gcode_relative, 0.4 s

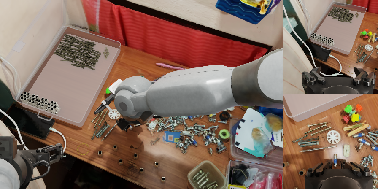R 512 -9 15, 20 7 -98, 58 -81 6, 20. L 420 225 194, 57 -6 -82, -14 -99 -3, 89. Camera 125 22 914, 48 -9 -87, -19 -98 0

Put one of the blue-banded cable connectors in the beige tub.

T1 G91 G1 X-0.5 Y-0.7 Z-5.9 A0.0 B0.0 C0.0 S20.0
